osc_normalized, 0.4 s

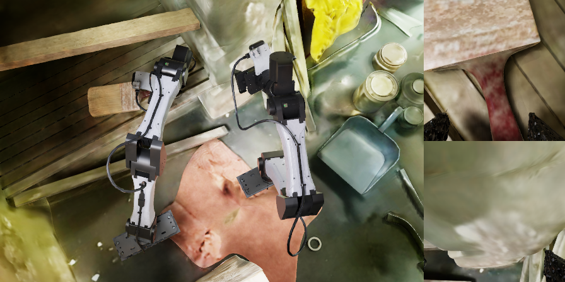R 275 -271 481, 81 2 -58, 2 -100 -1, 94. L 389 8 325, 34 37 -87, 83 -55 9, 61. Camera -135 56 1498, 24 -12 -96, -45 -90 0

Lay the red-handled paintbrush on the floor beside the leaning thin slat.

[0.000, 0.000, 0.000, 0.000, 0.000, 0.000, -1.00, 0.022, 0.015, -0.043, 0.018, 0.009, 0.008, -0.29]
